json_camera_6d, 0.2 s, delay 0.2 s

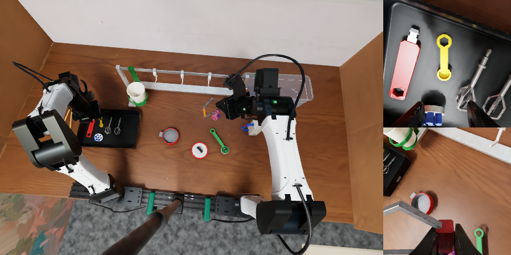R 100 -80 676, -59 -12 79, 77 -36 52, 12. L -424 -39 853, -1 35 93, 96 -27 12, 34. Camera 871, 1 -34 -94
{"right": {"position": [0.100, -0.080, 0.676], "rotation": [-0.221, -0.925, -0.310, 0.774, -0.360, 0.521], "gripper": 0.012}, "left": {"position": [-0.424, -0.039, 0.853], "rotation": [-0.296, -0.894, 0.335, 0.955, -0.273, 0.115], "gripper": 0.034}}

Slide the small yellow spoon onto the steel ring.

{"right": {"position": [0.100, -0.080, 0.676], "rotation": [-0.221, -0.925, -0.310, 0.774, -0.360, 0.521], "gripper": 0.000}, "left": {"position": [-0.426, -0.023, 0.881], "rotation": [-0.288, -0.898, 0.333, 0.957, -0.262, 0.120], "gripper": 0.033}}
